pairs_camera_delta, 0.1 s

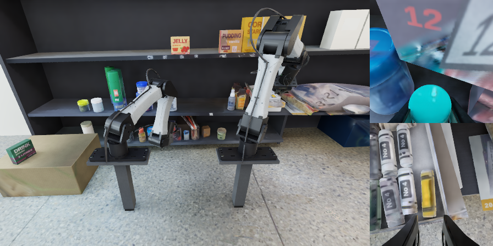R 476 -161 965, 9 44 90, 99 3 -11, 23. L -134 77 1127, -21 -6 98, 97 -9 21, 30. Camera 439, 0 -89 -46

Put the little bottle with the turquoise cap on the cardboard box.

R: position x=+0 y=+0 z=+0 grip=-1 | L: position x=+3 y=-9 z=-2 rotation rx=+0.7 ry=+0.8 rz=-0.2 grip=-10
